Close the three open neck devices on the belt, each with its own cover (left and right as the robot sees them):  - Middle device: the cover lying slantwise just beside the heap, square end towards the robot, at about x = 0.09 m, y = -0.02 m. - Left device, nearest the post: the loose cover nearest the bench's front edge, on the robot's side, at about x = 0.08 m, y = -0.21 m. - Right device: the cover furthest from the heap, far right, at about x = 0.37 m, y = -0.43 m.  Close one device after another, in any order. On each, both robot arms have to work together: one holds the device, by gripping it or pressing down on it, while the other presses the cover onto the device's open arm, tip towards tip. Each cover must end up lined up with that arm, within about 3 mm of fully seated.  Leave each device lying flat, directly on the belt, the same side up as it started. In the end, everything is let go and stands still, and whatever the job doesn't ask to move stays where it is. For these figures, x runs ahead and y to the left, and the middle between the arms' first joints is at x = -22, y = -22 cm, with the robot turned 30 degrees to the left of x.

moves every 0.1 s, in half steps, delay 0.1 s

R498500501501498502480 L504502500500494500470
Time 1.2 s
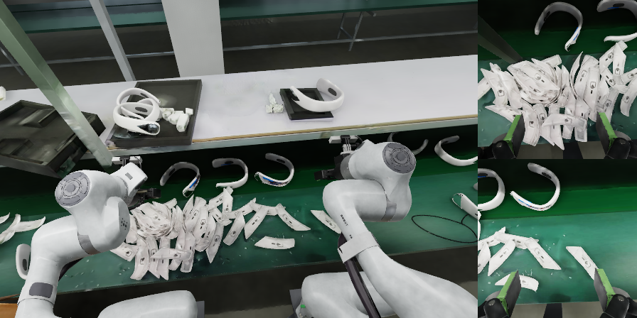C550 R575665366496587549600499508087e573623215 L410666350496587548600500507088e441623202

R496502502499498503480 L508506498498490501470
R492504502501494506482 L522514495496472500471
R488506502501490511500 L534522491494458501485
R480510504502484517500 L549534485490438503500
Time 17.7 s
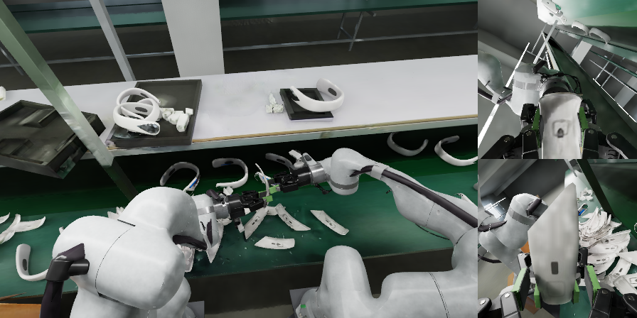C550 R519687370403510477486554583068e642643288 L524695365597504525477554581043e444598277

hold
R500496500499500503460
R500496500499500503460
R500496500499500503460
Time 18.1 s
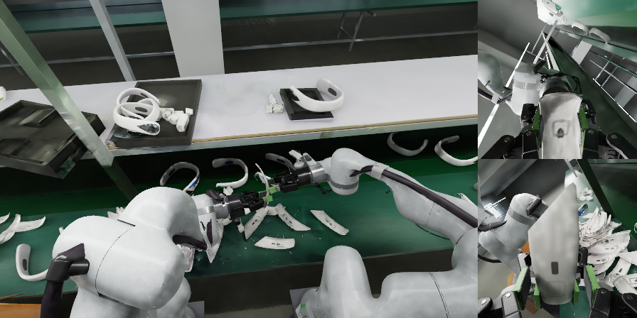C550 R519687370403510477486554583051e642643288 L524695365597504525477554581043e444598277

R500496500499500503460
R500498500499500503460
R500498500499500503460
R500498500499500503460
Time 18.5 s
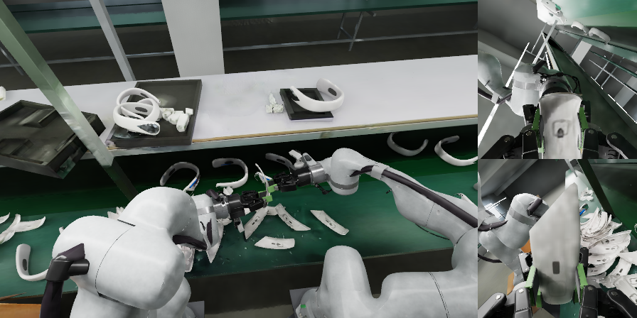C550 R519687370403510477486554583046e642643288 L524696365597504525477554581043e444598277

hold
hold
hold
hold
hold
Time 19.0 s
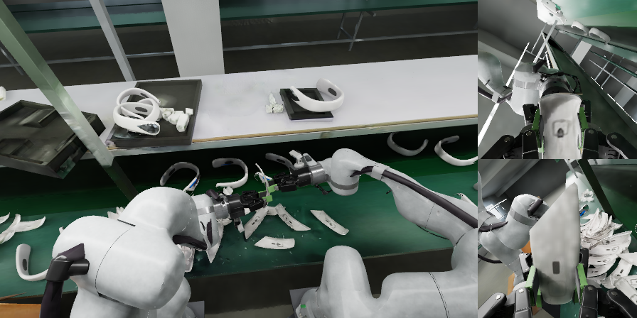C550 R519687370403509477485554583046e642644287 L524696365597504525477554581043e444598277

hold
hold
hold
L500498500500500500523
L500500500500500500523
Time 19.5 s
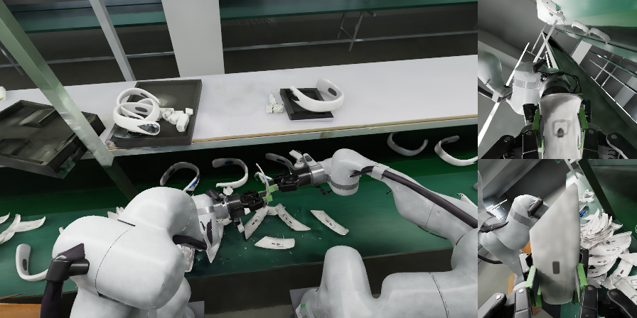C550 R519687370403509477485554583046e643644287 L524695365597504525477554581043e444598277

L500500500500500500523
L500500500500500500518
L498500501500500500506
hold
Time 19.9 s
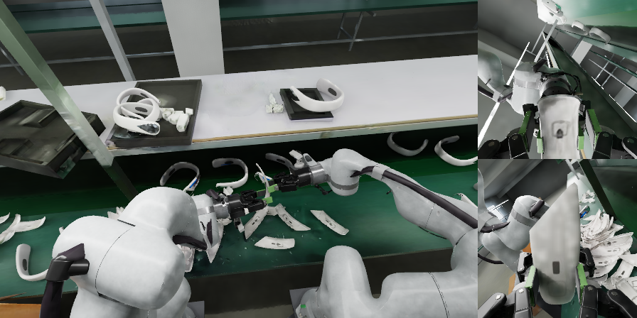C550 R519686370403508477485554583046e643645287 L524695365597503525478554581066e444598277

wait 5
R499504503
R499504503 L489500497
R499504503 L479500495
R499504503 L450500486
R501504502 L423504475
R506500503498504492490 L419516480518508520486
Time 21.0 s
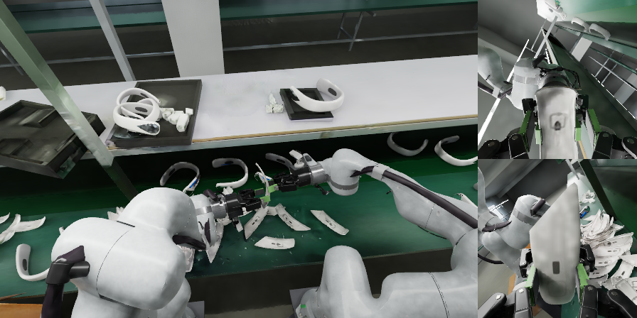C550 R519686370403508477484554583046e643645287 L519694366597501526478553581066e446598276

R513498507496506488490 L425528490537512539486
R520496508492510484490 L446536509551516554486
R526496506490512481490 L460538519561518563500
R531500504489514479490 L472544533562520569500
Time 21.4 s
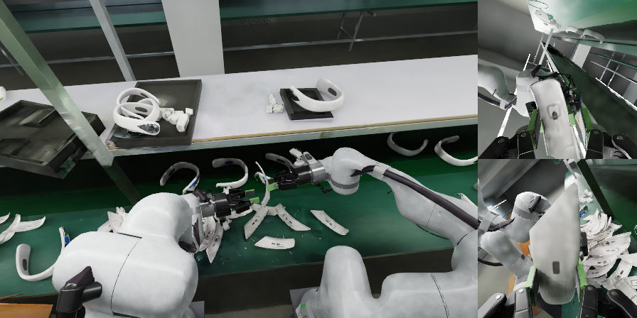C550 R520684371403511479488556582046e642643286 L510697366596514523474531591052e452599270

R532502501489514479490 L478548539561520572500
R530504497488514477490 L481552546558522575500
R528506497488516477490 L482554548557522576500
R528506497488516477490 L481556553554524580500
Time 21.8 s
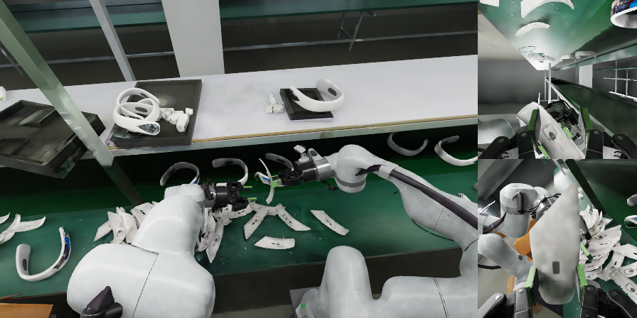C550 R524682373403517483497560580046e641639281 L508702371590537523476499597052e458600266

R528506497486516478490 L479556559552524581500
R528506497486516478490 L479558563548526581500
R529506498486518478490 L478558569546528582500
R529506498485518476490 L479558575544530583500
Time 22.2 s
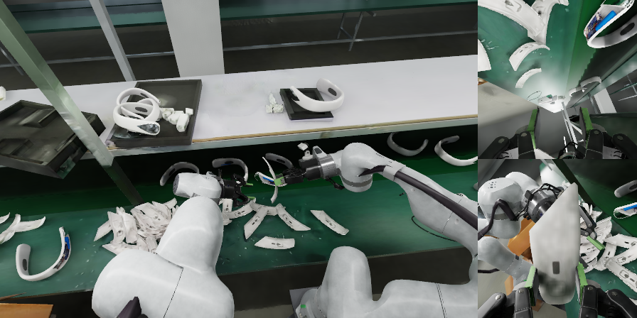C550 R527680373404525488507563577046e638633275 L507710379573563526493469595052e467604263

R530506500485518476490 L478558582542530584500
R531506499485518476490 L479560588538534584500
R532508501485518476490 L479562593536534585500
R532508501485518476490 L478564600534538586500
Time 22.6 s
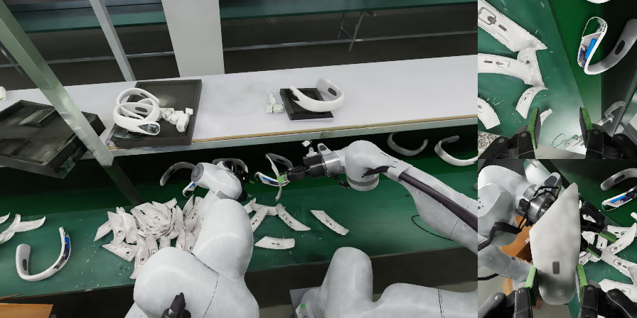C550 R531678374406535494520566572046e633628269 L505719390546583531525454585052e482613265

R534508500484518474490 L478564604533540587500
R534508500484518474490 L480564611530544586500
R537510501484518474490 L482562616528546582500
R538512500484516474490 L488560622526552579500
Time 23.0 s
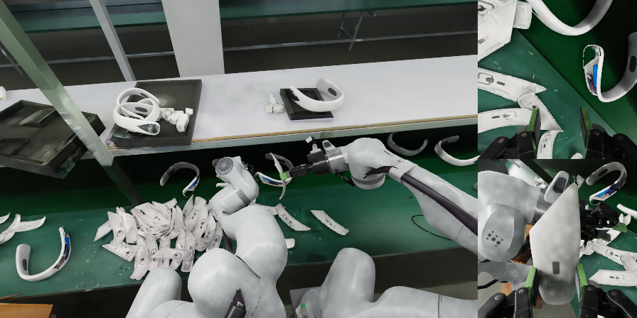C550 R534676375409542499531568567046e629623264 L503729399521591536553458574052e496627268

R538512500484516474490 L490558626524556575500
R541512501483516473490 L496554629523560569500
R543510500483514473490 L499550630521562566500
R546510501482514471490 L504546631520566559500
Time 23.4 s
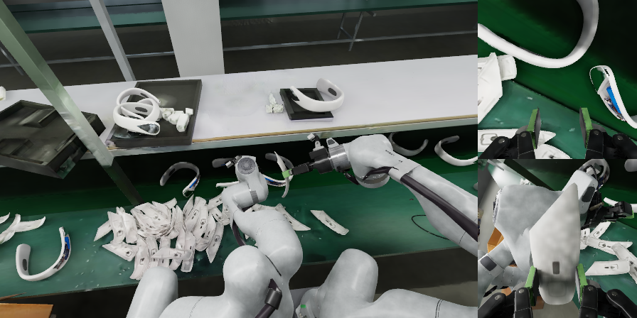C550 R537674376413550504542569559046e624619260 L501741413499591541581477554052e506646275

R548508501483514473490 L510542630520568555500
R546508501484512474490 L515532621517564545500
R543510500487510475490 L518522610515560537500
R538514498489506479490 L521504591513548525500
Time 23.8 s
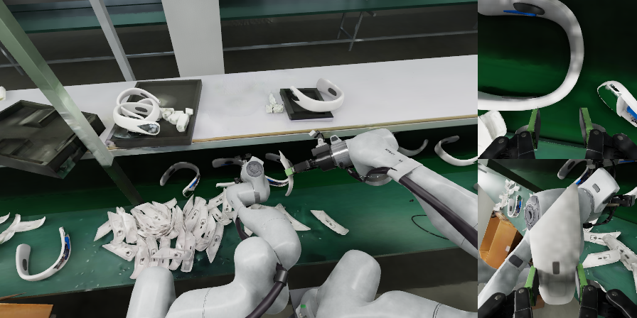C550 R541672377419558507553567551046e620616257 L499754428488586549597500523052e509661285

R533514498491504482490 L525486573513536516500
R500500500500500500490 L500500500500500500500
R500500500500500500490 L500500500
hold
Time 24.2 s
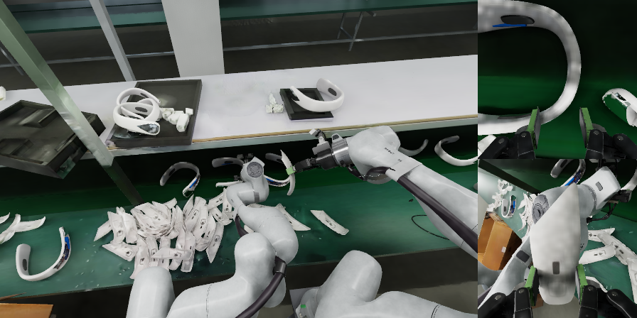C550 R542672378421560508555566550046e618615256 L498756431488586550598503519052e508665288

L500498500
L502496499
L503494501
L503492501
L503490501
L504488500
L504486500
L504486500
L504484500
L504480500
L504472500
L504462500
L507452505
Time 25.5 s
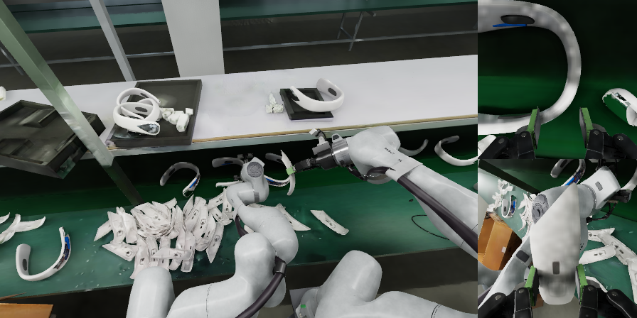C550 R542672378421560508555567550046e618615256 L498756431488586549598503519052e508665288

L511442512504504503500
L518444522506510503500
L525450530509514504500
L529458532509516504500
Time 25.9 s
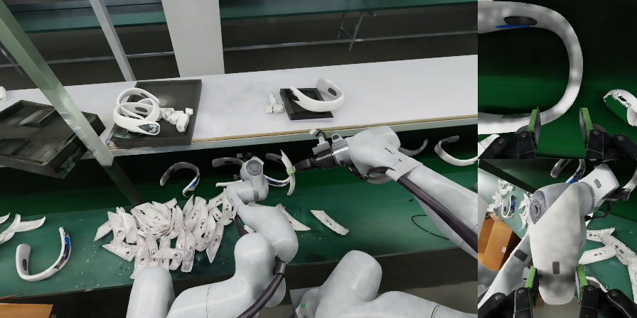C550 R542672378421560508555567550046e618615256 L497754431488586549598503519052e508664288

L529460534509516504500
L530462539511516503500
L530464543512516505500
L529468546514518504500
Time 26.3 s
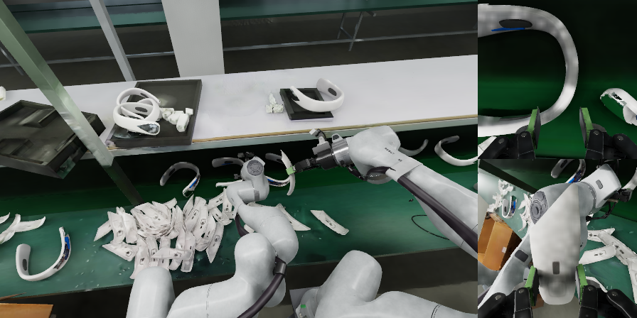C550 R542672378420560508555567550046e618615256 L499754431488586550599505516052e508665289

L528466544513516502500
L527466542512514501500
L526464540511512499500
L527462538511512499500
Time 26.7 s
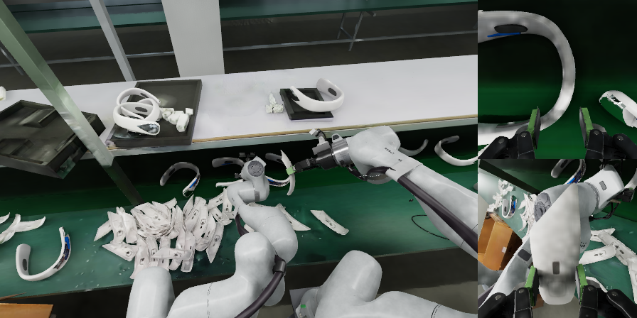C550 R542672378420560508555567550046e618615256 L499755433488585551599507512052e508666290

L526460536511512499500
L525460534511510499500
L527458533511510499500
L527458533511510499500
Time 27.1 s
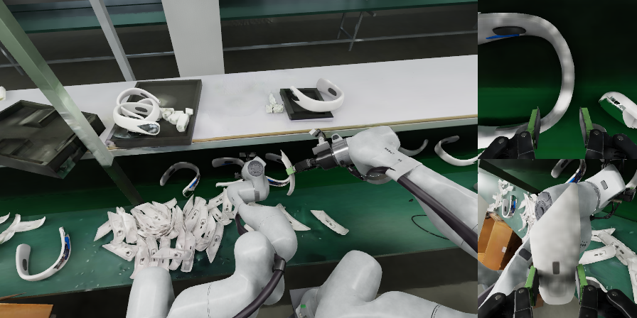C550 R542672378420560508555567550046e618615256 L500755434488585552599507511052e508666290

L521464527508508498500
L514474518505504497500
L506482508
L503490501
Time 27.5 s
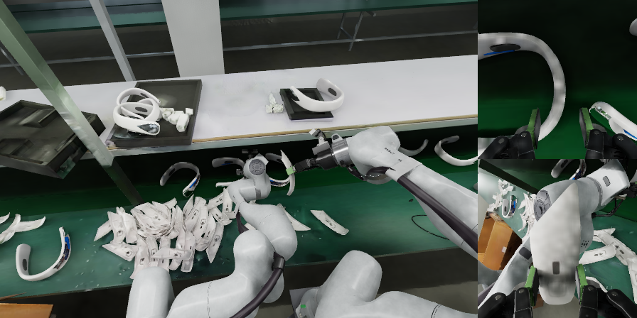C550 R542672378420560508555567550046e618615256 L502751438490582556599507508052e508666291

L503496496
L502498495
L502500495
L502500495
L502500495
L502500495
L502500495
L499500494
L499500494
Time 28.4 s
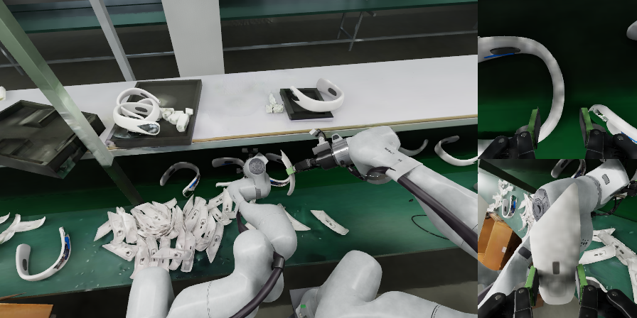C550 R542672378420560508555567550046e618615256 L503750438491582556600506508052e507666291

L499502494
L497502495
L497502495
L497502495
L498500496
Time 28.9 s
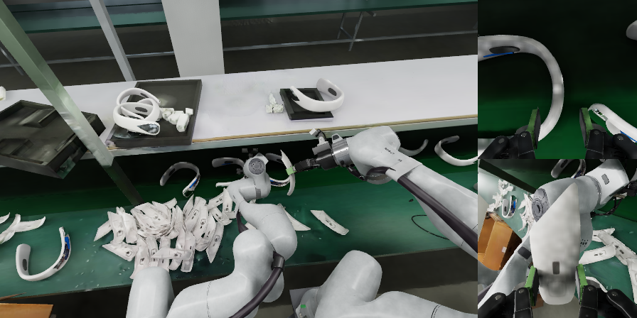C550 R542672378420560508555567550046e618615256 L503750438491583556600505508052e507665291

hold
hold
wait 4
L498504505500500500491
L498510508500500500491
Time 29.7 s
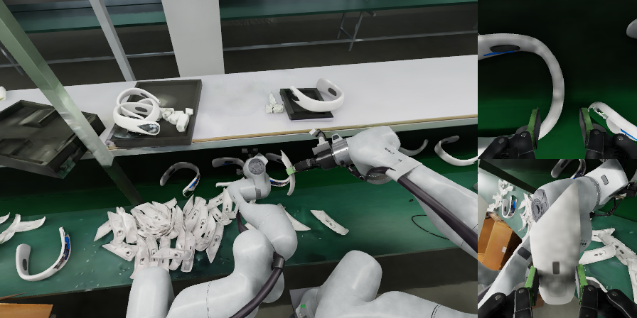C550 R542672378420560508555567550046e618615256 L503750438491583555600505508052e507665291

L496524518498500501491
L494540531
L491558548
L493572563498502501500
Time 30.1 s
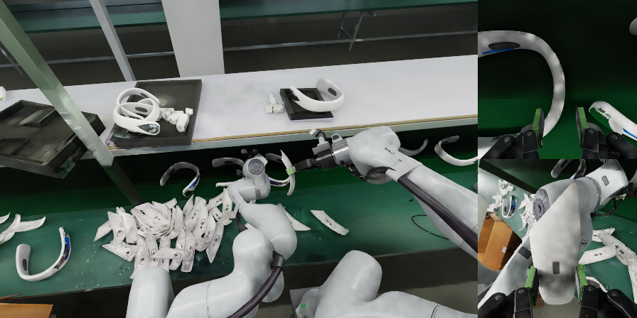C550 R542672378420560508555567550046e618615256 L502753438491583554600505508043e507666292

L492574570
L492574570
L496560556
L501548545
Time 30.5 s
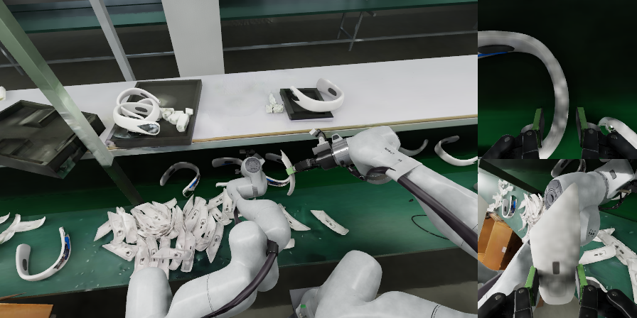C550 R542672378420560508555567550046e618615256 L500760443492585553600504508043e504669299

L505534531e487540527
L506526524e491530521
L505520522
L501514522
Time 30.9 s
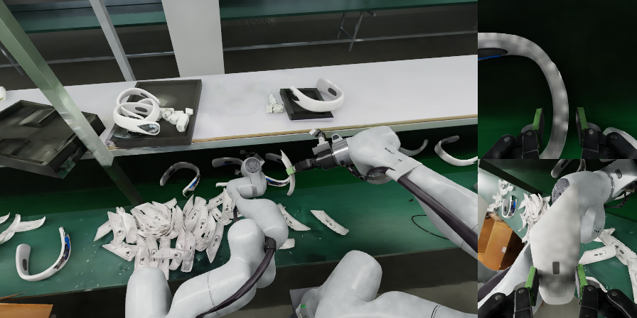C550 R542672378420560508555567550046e618615256 L501764445493585553600505506043e503673302

L499512523
L498512522
L497514520
L497512515
